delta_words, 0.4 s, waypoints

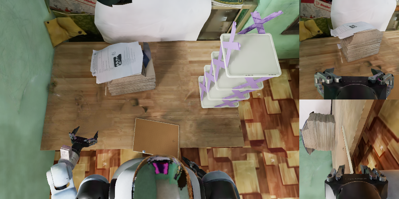R 244 1444 99, -70 28 66, 20 96 -19, 45. L -311 1115 232, 19 58 79, 97 -1 -23, 103. Camera 1455, 1 94 34, 100 -1 0

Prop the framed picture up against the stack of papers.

R left 25 down 2 away 16 tipaway 3 cw 1 tipleft 3 open 1
